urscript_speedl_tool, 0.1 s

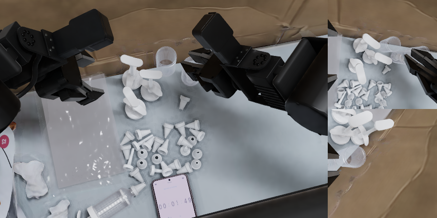R 56 802 280, -53 74 41, 61 0 80, 18. L -127 728 226, 40 91 13, 31 0 -95, 54. Camera 921, 0 97 23, 100 0 0

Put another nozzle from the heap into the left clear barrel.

speedl(in_tool([0.000, 0.000, 0.000, 0.00, 0.00, 0.00]), a=5) # right
rq_move(194) # right
speedl(in_tool([0.000, 0.000, 0.000, 0.00, 0.00, 0.00]), a=5) # left
rq_move(125) # left
